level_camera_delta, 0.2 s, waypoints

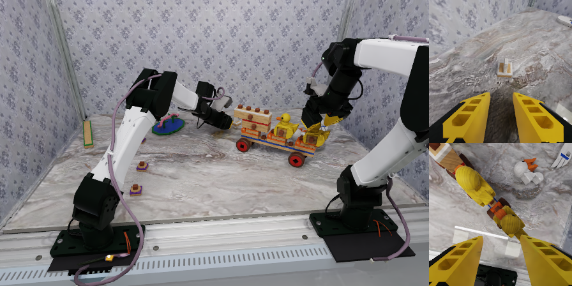R 308 343 707, -12 93 34, 96 1 29, 58. L 44 480 1004, 58 58 58, 72 -2 -69, 35. Camera 510, 0 50 87, 100 0 0

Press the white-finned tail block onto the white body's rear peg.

R500501500501500499501 L517483514509504495499
